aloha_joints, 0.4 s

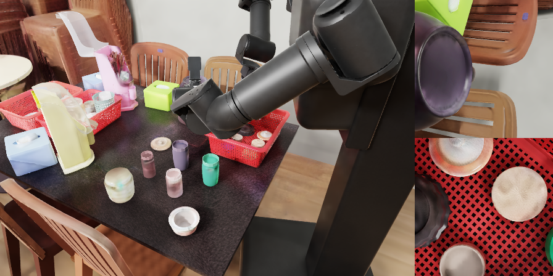R joints 86 -111 -22 -140 -2 50 20, 156 -301 53, 0 0 -100, 94 34 0, 97. L joints 126 179 86 -70 51 4 -2, 373 -313 175, 19 -92 -35, -98 -20 -1, 36. Camera 169 759 700, 12 -81 -57, -99 -14 0
[2.200, 3.129, 1.496, -1.218, 0.889, 0.075, -0.037, 0.34, 1.498, -1.942, -0.392, -2.442, -0.040, 0.872, 0.348, 0.91]

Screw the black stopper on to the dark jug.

[2.200, 3.129, 1.496, -1.218, 0.889, 0.075, -0.037, 0.18, 1.621, -2.001, -0.475, -2.356, -0.093, 0.853, 0.280, 0.92]
